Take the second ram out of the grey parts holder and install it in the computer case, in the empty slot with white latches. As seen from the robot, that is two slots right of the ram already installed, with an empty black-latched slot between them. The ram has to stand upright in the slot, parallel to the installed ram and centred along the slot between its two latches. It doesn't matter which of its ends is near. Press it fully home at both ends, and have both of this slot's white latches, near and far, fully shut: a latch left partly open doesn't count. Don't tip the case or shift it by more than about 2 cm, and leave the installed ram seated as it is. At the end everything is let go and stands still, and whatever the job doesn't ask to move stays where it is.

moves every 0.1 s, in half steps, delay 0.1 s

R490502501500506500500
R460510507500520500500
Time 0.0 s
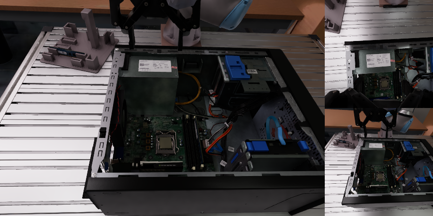C552 R500565336504600501600496495088

R416520518501540501500
R371532535501562501500
R338538555500580503500
R317546579500594503500
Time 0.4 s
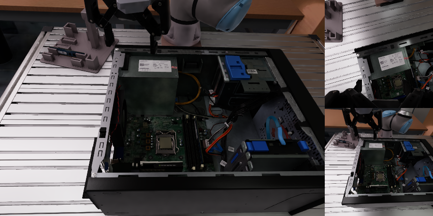C552 R484568340504600501595497469088

R308550604500602503500
R310554630501608501500
R319552652503610503500
R339552665503608503500
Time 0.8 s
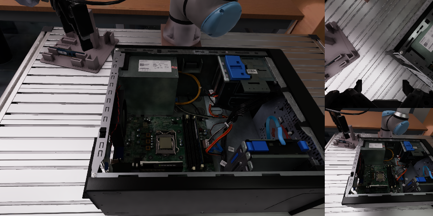C552 R446579363502600499550498413088

R363548670501600501500
R393544664501590501500
R419536646500576500500
R446528615501560501500
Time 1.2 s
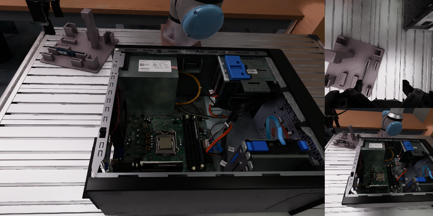C552 R427586389501600500500500400088

R467518574500538500500
R488508531500516500500
R497502508
hold
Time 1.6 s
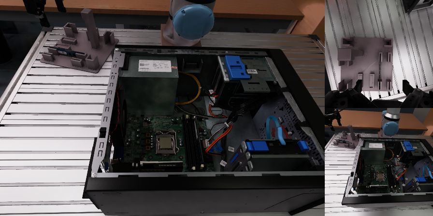C552 R421589401500600500478500402088

hold
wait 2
R497522500
R496570501
R499614501
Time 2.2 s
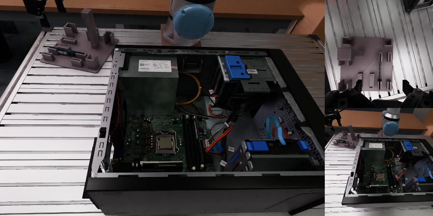C552 R421593401500600500478500402088

R501608501
R503558500
R500516500
hold
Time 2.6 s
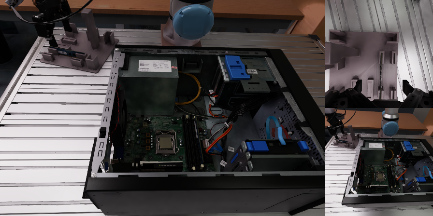C552 R421606402500600500478500402088

hold
hold
R500510500500500500460
R500520500500500500460
R500520500500500500460
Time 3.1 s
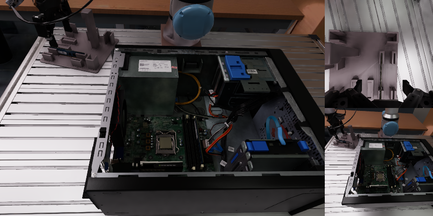C552 R421607402500600500478500402073

R500518500500500500460
R500516500500500500470
R500520500500500500481
R500518500500500500494
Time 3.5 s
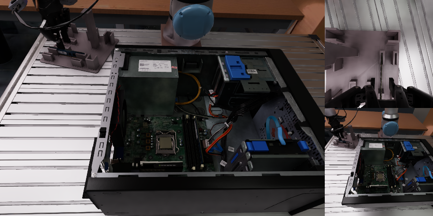C552 R421610402500600500478500402029

R500516500
R500516500
R500514500
R500514500
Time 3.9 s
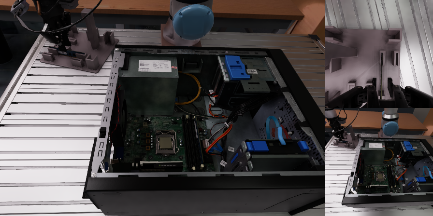C552 R421613402500600500478500402028

R500510500
R500510500
R500510500
R500510500
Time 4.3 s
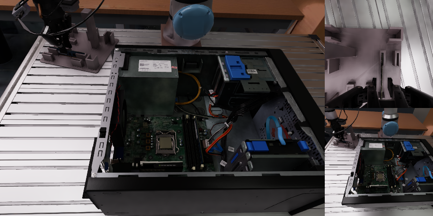C552 R421615402500600500478500402028

R500510500
R500506500
R500506500
R500506500
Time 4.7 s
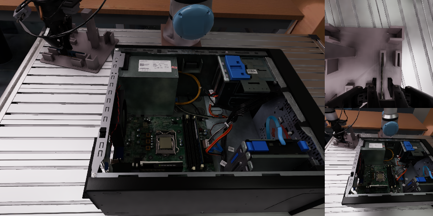C552 R421616402500600500478500402028

R500508500
R500508500
R500506500
R500506500
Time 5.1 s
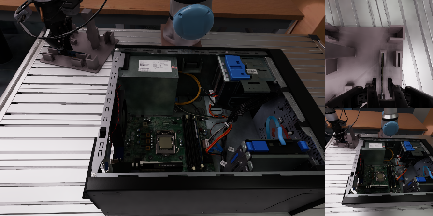C552 R421617402500600500478500402028

R500506500
R500508500
R500508500
R500506500
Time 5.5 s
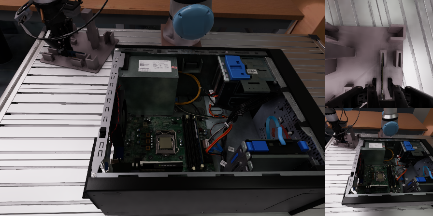C552 R421618402500600500478500402028

R500504500
hold
hold
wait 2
R500500500500500500472
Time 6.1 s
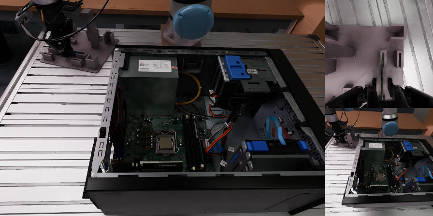C552 R421619402500600500478500402028

R500500500500500500472
R500500500500500500472
R500500500500500500486
hold
